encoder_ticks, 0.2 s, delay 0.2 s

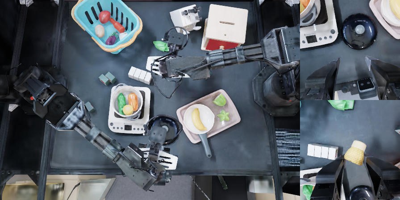R joints 3 18 -3 -23 76 111, 49 -25 122, 37 0 -93, -18 -98 -7, 30. L joints -37 43 -35 26 97 -118, -228 21 92, 50 -7 -86, -17 -99 -2, 49. Camera -314 27 1000, 27 1 -96, 1 -100 -1
2086,2256,2015,1790,2912,3312,30,1626,2535,1654,2341,3149,701,49

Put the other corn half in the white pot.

2131,2314,1873,1791,2908,3166,0,1625,2529,1649,2343,3148,699,49
